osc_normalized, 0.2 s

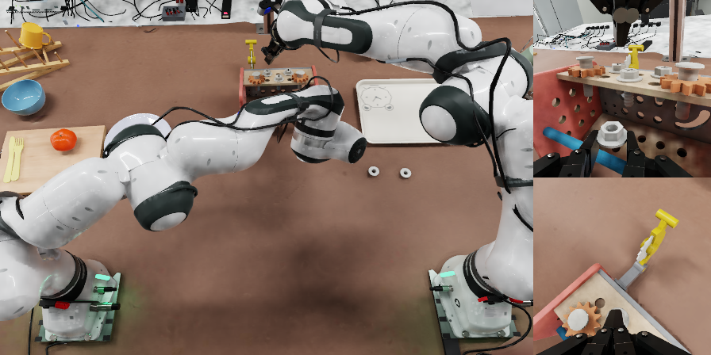R 637 4 191, 10 38 -92, 70 -68 -20, 0. L 524 -38 115, 75 49 -44, 47 -87 -16, 32. Camera -188 -2 1049, 44 2 -90, -1 -100 -2

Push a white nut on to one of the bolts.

[0.002, 0.000, 0.000, 0.000, 0.000, 0.000, 1.00, 0.000, -0.001, 0.000, 0.000, 0.000, 0.000, 1.00]
